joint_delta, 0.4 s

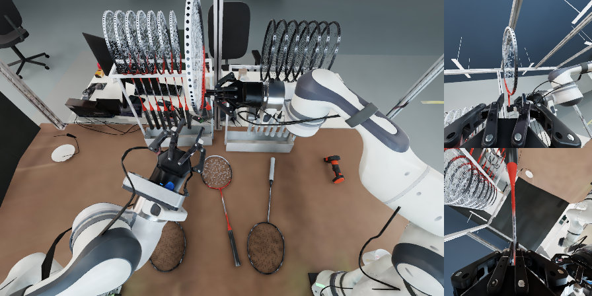R joints 34 3 3 -89 92 129 53, 476 48 735, 1 100 0, -83 1 -55, 8. L joints -32 -36 -27 -132 135 135 -131, 316 72 764, 76 -41 51, -34 -91 -22, 46. Camera 6 8 1116, 58 -2 -81, 1 -100 3

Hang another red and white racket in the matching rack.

R500500500500500500500493 L499515497510511501496499
